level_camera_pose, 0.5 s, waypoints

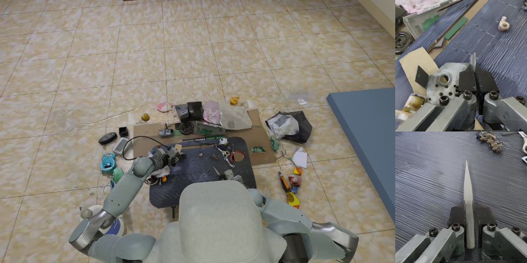R 96 1206 524, -39 63 67, 86 0 51, 9. L -119 1177 635, 55 64 54, 66 5 -75, 2. Camera 1217, -2 83 56, 100 3 0
R524802381461563567586500551009 L470794409555564554566505425002

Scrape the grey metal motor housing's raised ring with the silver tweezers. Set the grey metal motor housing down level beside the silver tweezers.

R524798380460564565585500552000 L471790408556564553565506424000
